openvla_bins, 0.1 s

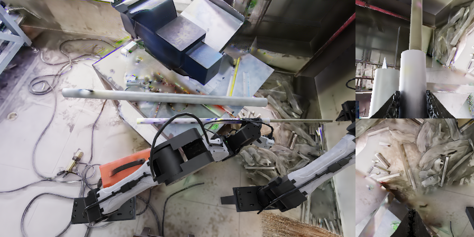R 702 6 793, 1 32 95, 1 95 -32, 2. L 333 15 761, 70 -44 56, -3 76 65, 25. Camera 699, 3 -42 -90

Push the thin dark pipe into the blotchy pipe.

117 130 130 127 126 129 6 128 128 128 128 128 128 0
